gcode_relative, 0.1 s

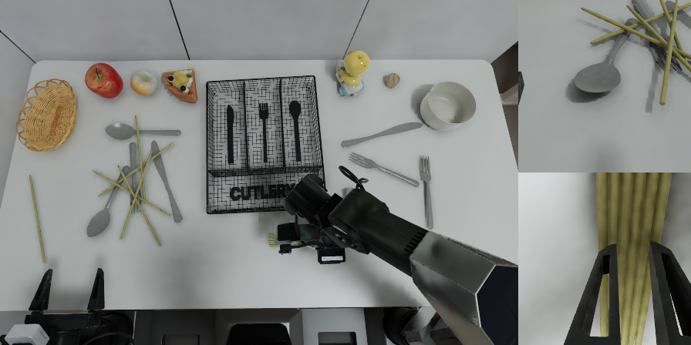R 195 -139 21, -2 -1 -100, 100 2 -2, 14. L 129 336 96, 99 -1 -11, 0 -100 8, 92. Camera 147 1 699, 27 -1 -96, -2 -100 1

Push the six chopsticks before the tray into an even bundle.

T1 G91 G1 X0.0 Y0.0 Z0.0 A0.0 B0.0 C0.0 S9.7
